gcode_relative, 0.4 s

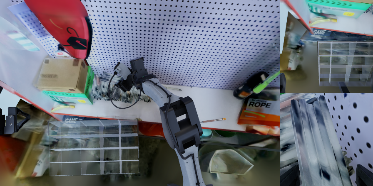R 547 56 66, 43 66 -61, 85 -52 4, 69. L 266 358 297, 45 -1 -89, 0 -100 1, 98. Camera 108 -30 706, 48 -2 -88, -5 -100 0

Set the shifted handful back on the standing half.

T1 G91 G1 X-1.1 Y1.7 Z-0.7 A0.1 B-0.1 C0.2 S69.6
